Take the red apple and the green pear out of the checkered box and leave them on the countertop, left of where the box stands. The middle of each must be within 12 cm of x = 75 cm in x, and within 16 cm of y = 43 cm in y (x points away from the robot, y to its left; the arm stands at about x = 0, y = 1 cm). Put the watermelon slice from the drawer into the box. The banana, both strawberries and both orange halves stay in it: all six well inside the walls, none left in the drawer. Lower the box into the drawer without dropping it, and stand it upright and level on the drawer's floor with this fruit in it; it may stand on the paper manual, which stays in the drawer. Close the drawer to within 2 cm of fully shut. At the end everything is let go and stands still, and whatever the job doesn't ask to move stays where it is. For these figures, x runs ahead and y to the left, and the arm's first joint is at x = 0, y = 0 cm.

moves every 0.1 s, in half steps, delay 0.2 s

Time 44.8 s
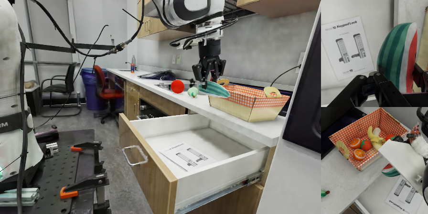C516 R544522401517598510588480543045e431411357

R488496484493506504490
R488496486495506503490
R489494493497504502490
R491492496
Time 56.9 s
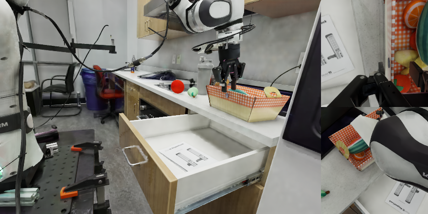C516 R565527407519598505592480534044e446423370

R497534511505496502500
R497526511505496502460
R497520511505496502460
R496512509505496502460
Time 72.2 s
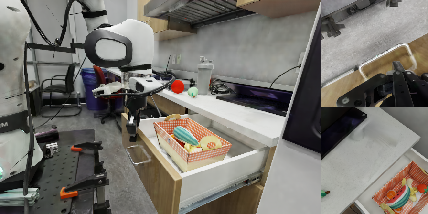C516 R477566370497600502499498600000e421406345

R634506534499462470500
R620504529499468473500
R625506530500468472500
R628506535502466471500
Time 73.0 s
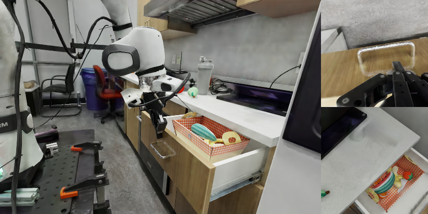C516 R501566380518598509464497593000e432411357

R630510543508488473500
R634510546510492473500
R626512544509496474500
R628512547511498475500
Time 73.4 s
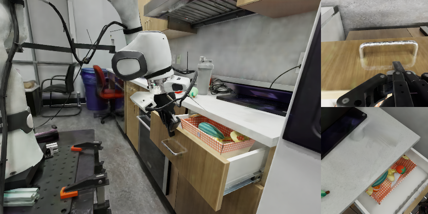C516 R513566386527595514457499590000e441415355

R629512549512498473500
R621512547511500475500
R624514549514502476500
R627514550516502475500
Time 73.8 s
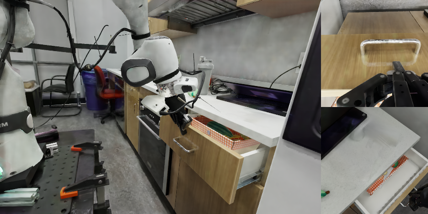C516 R525566391537591518455501589000e450421353

R619512548514502476500
R622514548516504475500
R616514547515504478500
R601512540514504480500
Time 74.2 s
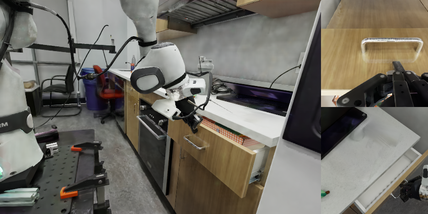C516 R537567397546586522454502589000e458427352

R590514534512504484500
R581514530511504487500
R566514523508504491500
R562514520507504492500
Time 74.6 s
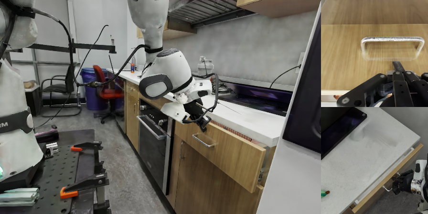C516 R547567401552582525454501589000e463433352

R558514518508504493500
R556514517505502493500
R549514514505502493500
R546514513503502494500
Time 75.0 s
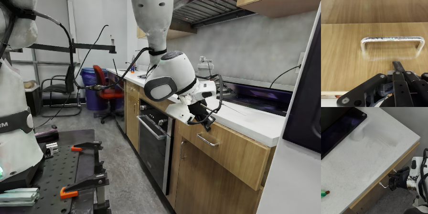C516 R551567403553580527455500589000e465435352

R546514513503502494500
R546514513503502494500
R549514514503502494500
R546514513503502494500
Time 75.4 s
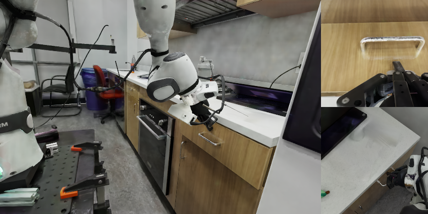C516 R553567405554580527455500589000e466437352

R543514510503502494500
R537514509
R533514506
R530514504
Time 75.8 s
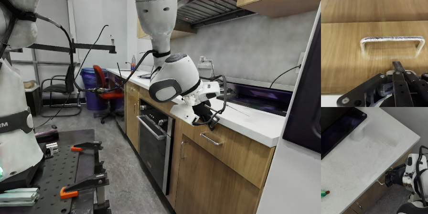C516 R556567406555579528455500589000e467438352

R530514504
R528514505
R527514503
R521512500
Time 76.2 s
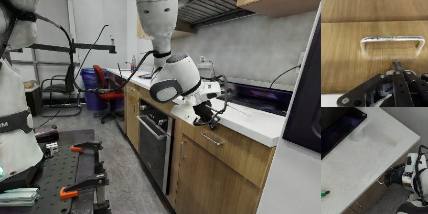C516 R557567406555579528455500589000e468439352

R520506503
R518498504
R519494505
R517492506
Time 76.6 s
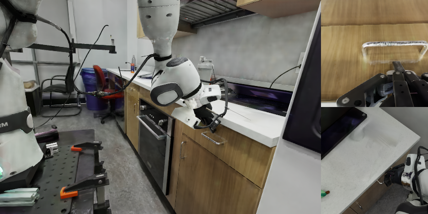C516 R557570406555579528455500590000e469440353

R517492506
R502486499
R488480491
R462460478500500500540
R437440467498500505540
R418414457494500513540
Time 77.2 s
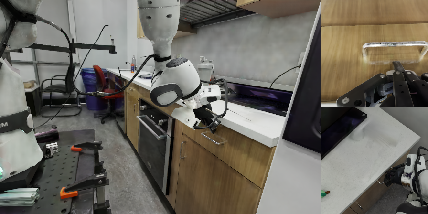C516 R557570405556578528456500590001e469440353

R399394452491498521540
R386386445486498528540
R397414448489500525540
R396408446489502525540
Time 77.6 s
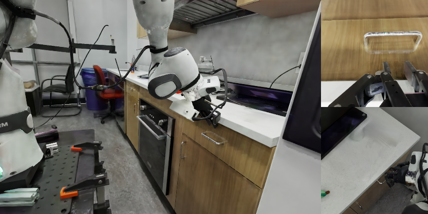C516 R553559403553580527455500589037e460430352

R408444456491502521540
R420470460492502518534
R433490467494502513526
R440504472495502512517
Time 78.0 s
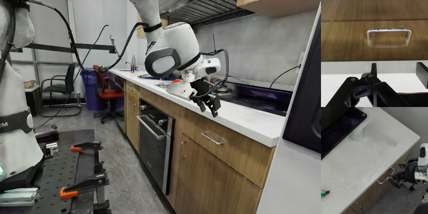C516 R548548400549584524455500589067e448419354

R446508473497502511509
R449508476499502510500
R458502478498502508500
R468496484
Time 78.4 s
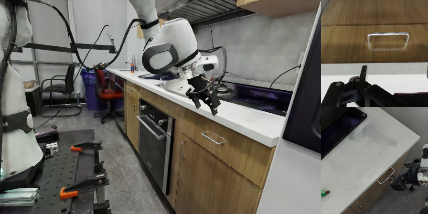C516 R544547399547585523456501590088e445417354

R482494492
R492496498
hold
R504504502
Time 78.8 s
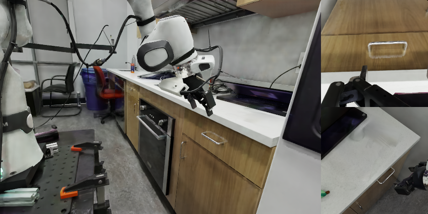C516 R539547396545587522457500590088e441415354

R505506502
R506504503
R505504502
R506504503
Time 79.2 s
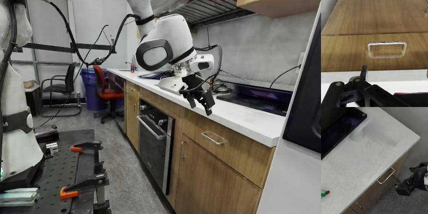C516 R539547396545587522456500590088e440414354

R506504503
R506504503
R506504503
R508504502
R508502502
R508502502
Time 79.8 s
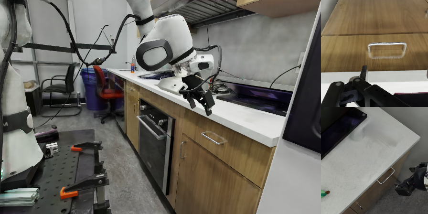C516 R539547396544587522456500590088e441415354

R505500502
hold
hold
hold
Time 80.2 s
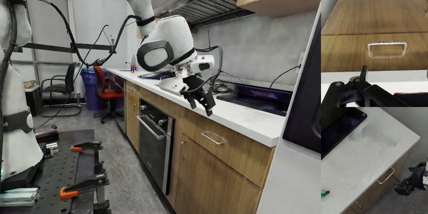C516 R540547397544587522456500590088e441415354

hold
hold
hold
hold
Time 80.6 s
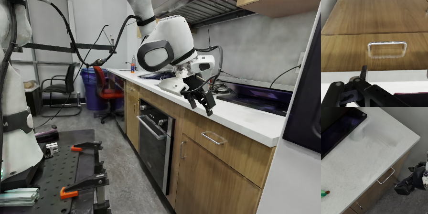C516 R540547397544587522456500590088e441415354

hold
hold
hold
hold
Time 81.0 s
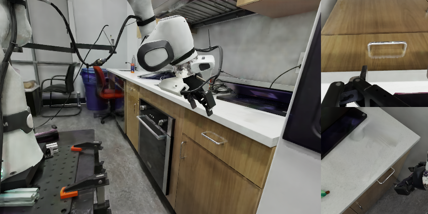C516 R540547397545587522456500590088e441415354

hold
hold
hold
hold
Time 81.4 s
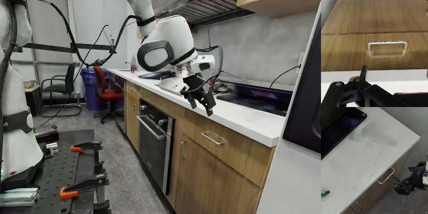C516 R540547397545587522456500590088e441415354

done
